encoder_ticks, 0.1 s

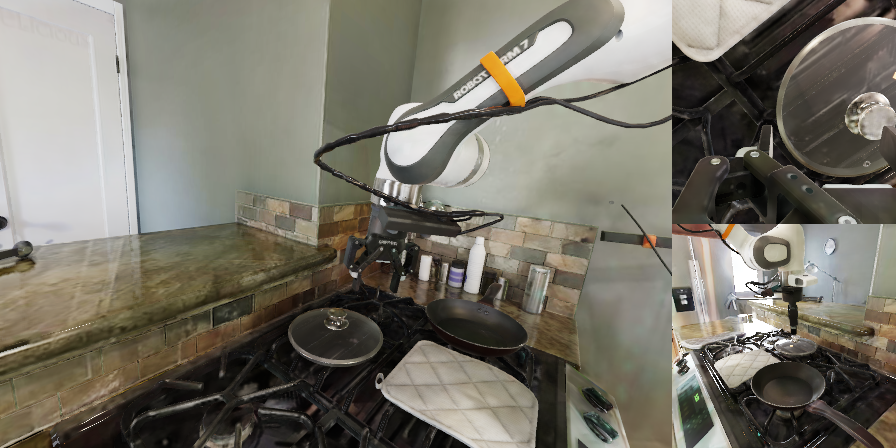R joints -2 -1 -5 -128 4 133 25, 545 -57 174, 8 6 -100, 59 80 9, 79. Camera 289 409 407, 61 -77 -20, -77 -63 7
2021,2042,1991,596,2097,3560,2334,79

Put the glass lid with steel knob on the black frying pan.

2060,2179,2017,736,2048,3510,2443,80
